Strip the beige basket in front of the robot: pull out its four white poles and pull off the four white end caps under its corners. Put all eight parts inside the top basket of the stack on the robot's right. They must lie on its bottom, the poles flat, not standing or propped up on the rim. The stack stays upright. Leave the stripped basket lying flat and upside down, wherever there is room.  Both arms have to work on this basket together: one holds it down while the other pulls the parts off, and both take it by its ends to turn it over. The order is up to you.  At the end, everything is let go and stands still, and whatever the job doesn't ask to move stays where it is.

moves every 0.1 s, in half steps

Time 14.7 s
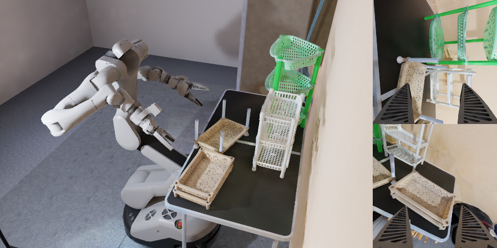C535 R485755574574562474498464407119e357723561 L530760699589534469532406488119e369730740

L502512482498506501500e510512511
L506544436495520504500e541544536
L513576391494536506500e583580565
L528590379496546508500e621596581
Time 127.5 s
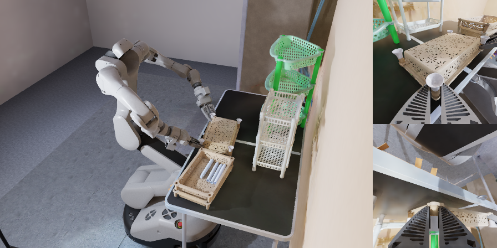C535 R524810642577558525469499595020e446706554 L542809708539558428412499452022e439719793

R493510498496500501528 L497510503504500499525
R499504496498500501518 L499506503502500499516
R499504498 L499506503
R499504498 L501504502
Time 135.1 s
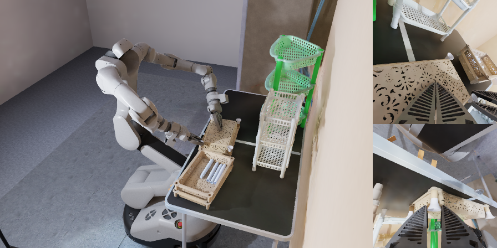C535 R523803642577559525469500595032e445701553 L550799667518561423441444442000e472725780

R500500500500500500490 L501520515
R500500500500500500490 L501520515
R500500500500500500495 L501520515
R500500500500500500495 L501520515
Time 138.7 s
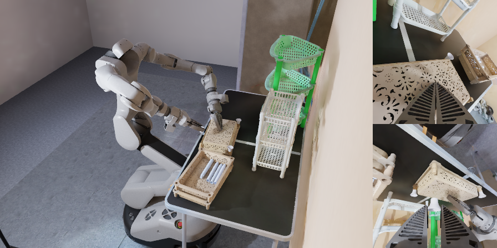C535 R523778641577559525469500595030e440682549 L550799668518561423441444442000e472725780

R543506391494530502500e469500486 L501520515
R571506287492556503500e439498473 L501520515
R569502205494578506500e414500468 L501520515
R532502163497590510500e397506467 L501520515
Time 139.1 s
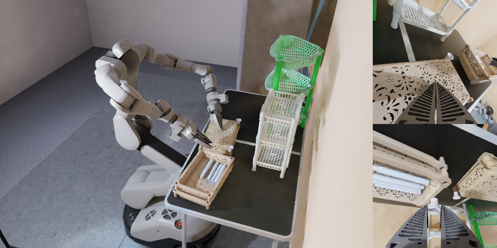C535 R534781597576564490511504599030e428683544 L550799668518561423441444442000e472725780

R509494290499556504500e434506482 L501520515
R481498307504554505500e436512487 L501520515
R450510280510568509500e424518489 L501520515
R435510287511568507500e423522492 L501520515
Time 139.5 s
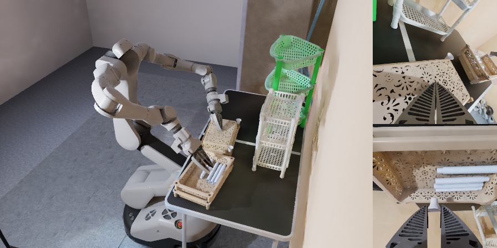C535 R528783554561569462552502586030e414685541 L550799668518561423441444442000e472725780

R452506373508542504500e450516497 L501520515
R476502447503518501500e478508499 L501520515
R493498486 L501520515
R499496496 L501520515
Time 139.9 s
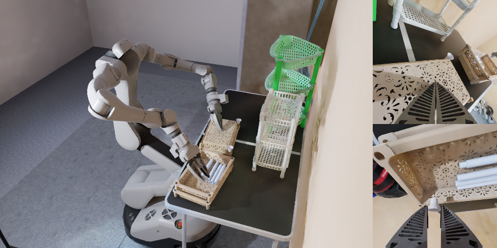C535 R523784543555571456562500578030e409687541 L550799668518561423441444442000e472725780

R501496497 L501520515
L501520515
L501520515
L501520515
L501520515
L501520515
L501520515
L501520515
L501520515
L501520515
L501520515
R500512500 L501520515
R500524500 L501520515
R497536499 L501520515
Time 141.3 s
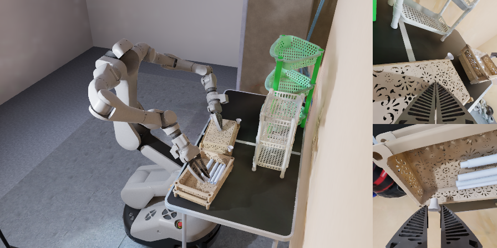C535 R524785543555570455563500578030e410687541 L550799668518561423441444442000e472725780

R498538501 L501520515
R498538501 L501520515
R496538501 L501520515
R496538501 L501520515
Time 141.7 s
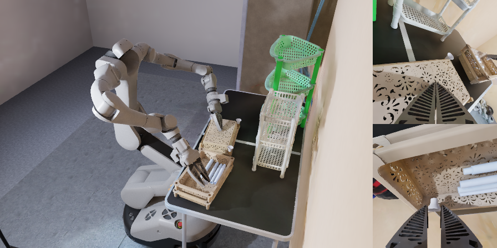C535 R524791543555570455563500578030e412689541 L550799668518561423441444442000e472725780

R496536501 L501520515
R498526501 L501520515
R498522501 L501520515
R498520501 L501520515
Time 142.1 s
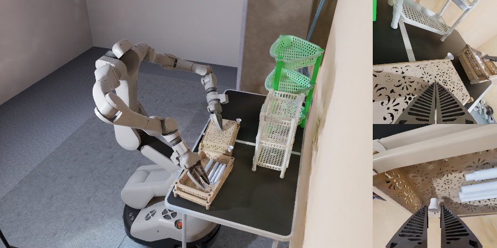C535 R524795543555570455563500578030e414691541 L550799668518561423441444442000e472725780

R496522501 L501520515
R498520501 L501520515
R498514501501500502514 L501520515
R498508501501500502513 L501520515
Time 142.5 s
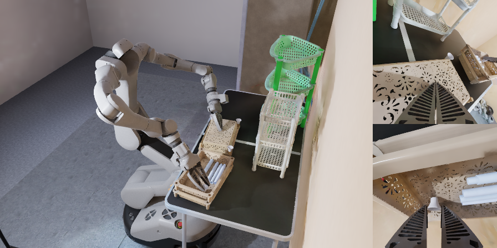C535 R524797543555570455563500578037e415691541 L550799668518561423441444442000e472725780

R496506499501500502510 L501520515
R496508499 L501520515
R496508499 L501520515
R496506501 L501520515
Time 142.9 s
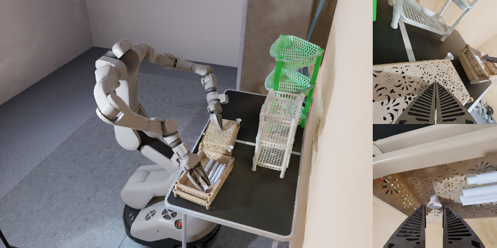C535 R524798542555571455563501578042e415691541 L550799668518561423441444442000e472725780

R496492501 L501520515
R498480501 L501520515
R500468500 L501520515
R499466498 L501520515
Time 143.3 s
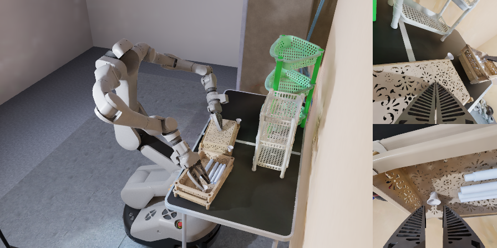C535 R524794543555571456562501578042e414690541 L550799668518561423441444442000e472725780

R499466498 L501520515
R499478496 L501520515
R499484496500500500507 L501520515
R499484496500500500507 L501520515
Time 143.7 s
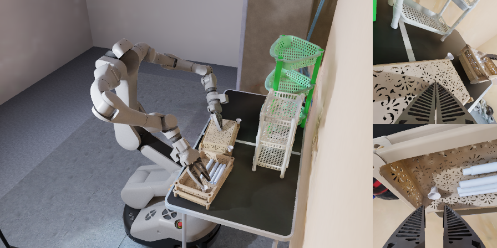C535 R524790543555571456562501578046e412689541 L550799668518561423441444442000e472725780

R499488498500500500505 L501520515
R500494500 L501520515
L501520515
L501520515
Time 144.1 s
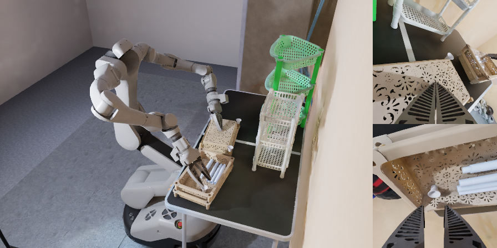C535 R524789543555571456562500578048e412688541 L550799668518561423441444442000e472725780

L501520515
L501520515
L501520515
L501520515
L501520515
L501520515
L501520515
L501520515
L501520515
R505500502e504498501 L501520515
R523498515498494501500e524490502 L501520515
R550494533496486501500e549478506 L501520515
R573492554497478503500e574468511 L501520515
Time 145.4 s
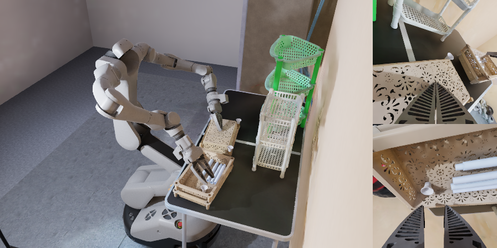C535 R530788547556571458558502582048e419685542 L550799668518561423441444442000e472725780

R591492580497470503500e593460521 L501520515
R604490605495466504500e609456535 L501520515
R610486632497464503500e620456550 L501520515
R605492660499462504500e621458564 L501520515
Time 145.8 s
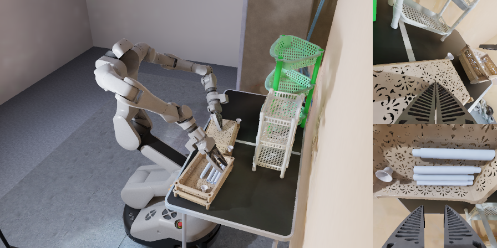C535 R547786565562572469541504591048e436678548 L550799668518561423441444442000e472725780

R592498682500462506500e618464578 L501520515
R576502696502462506500e609472588 L501520515
R554510700505464507500e595478591 L501520515
R535514689505468507500e579486588 L501520515
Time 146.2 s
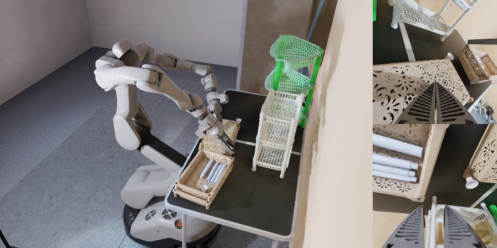C535 R562786601564575486518503598048e457671564 L550799668518561423441444442000e472725780

R519514668504472505500e561492580 L501520515
R506514634504478505500e544496563 L501520515
R501510585503486503500e525500540 L501520515
R501506538503494501500e511502517 L501520515
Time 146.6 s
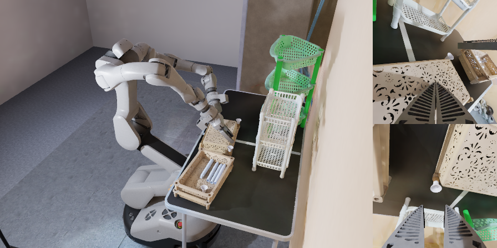C535 R565787628563578497503501600048e466669576 L550799668518561423441444442000e472725780

R500504511 L501520515
R501504504 L501520515
R501504504 L501520515
R499502504 L501520515
R499502504 L501520515
L501520515
L501520515
L501520515
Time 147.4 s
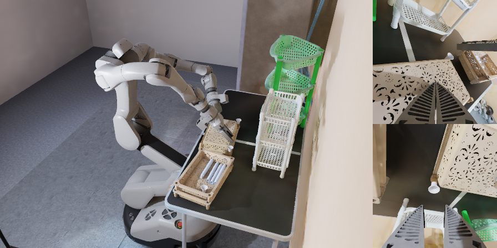C535 R564788629563578498502500600048e466670577 L550799668518561423441444442000e472725780

L501520515
L501520515
L501520515
L501520515
L501520515
R500512500 L501520515
R500524500 L501520515
R500532500 L501520515
R501532497 L501520515
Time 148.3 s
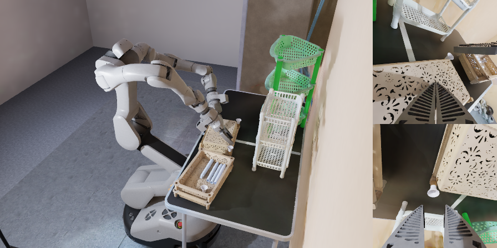C535 R564792629563578498503500600048e467673577 L550799668518561423441444442000e472725780

R501532497 L501520515
R501532497 L501520515
R500532500 L501520515
R500528500 L501520515
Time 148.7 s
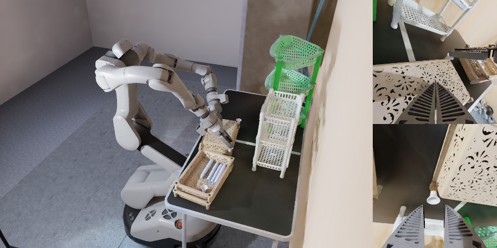C535 R564798629563578498503500600048e468676578 L550799668518561423441444442000e472725780

R502528499 L501520515
R501530497 L501520515
R499528498 L501520515
R499516498499500498495 L501520515
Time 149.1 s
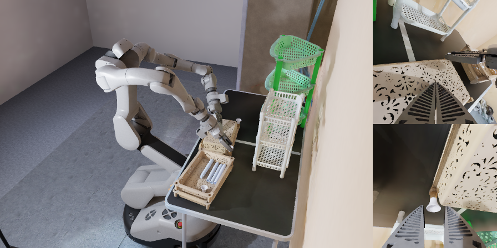C535 R564803629563578498503500600048e469680578 L550799668518561423441444442000e472725780

R502504499499500498495 L501520515
R499502498498500501490 L501520515
R499500498498500501490 L501520515
R499502496498500501490 L501520515
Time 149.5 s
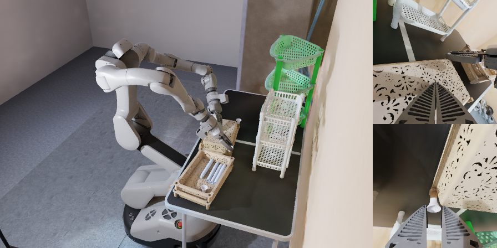C535 R565804629563578498503500600033e470681579 L550799668518561423441444442000e472725780

R499500498500498500490 L501520515
R500500500500498500490 L501520515
R499500503500498500490 L501520515
R499500503500500500495 L501520515
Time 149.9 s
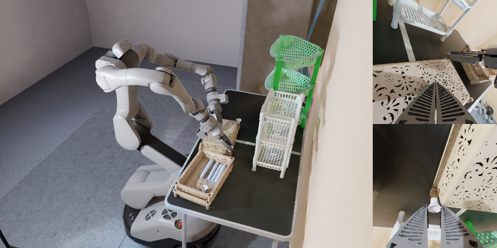C535 R565804629563578498503500600029e470681579 L550799668518561423441444442000e472725780

R498500501500500500495 L501520515
R500488500500500500495 L501520515
R500476500500500500505 L501520515
R501468502 L501520515
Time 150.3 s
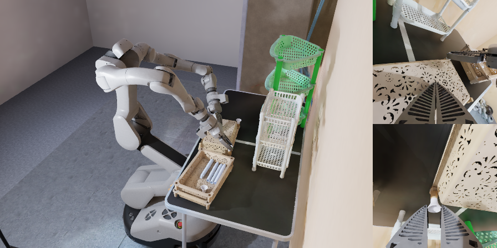C535 R564802629563578498503500600030e469679578 L550799668518561423441444442000e472725780

R503462501 L503520514
R502464499 L503520514
R504464499 L501520515
R505464496 L501520515
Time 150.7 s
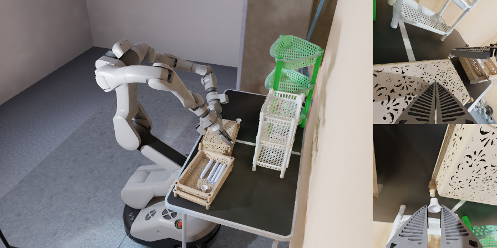C535 R564795630563578499502500600030e468675578 L550800668518561423441444442000e472725780

R504468494 L503520514
R504472492 L503520514
R502472493 L501520515
R502480495 L501520515
